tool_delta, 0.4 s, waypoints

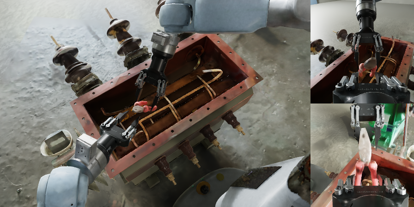R -56 690 320, -34 65 -68, -89 0 45, 55. L -88 649 267, 39 50 77, 89 0 -46, 39. Camera 1461, -2 90 43, 100 3 0

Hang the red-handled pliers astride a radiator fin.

R503503501500501500459 L500502501500500500501
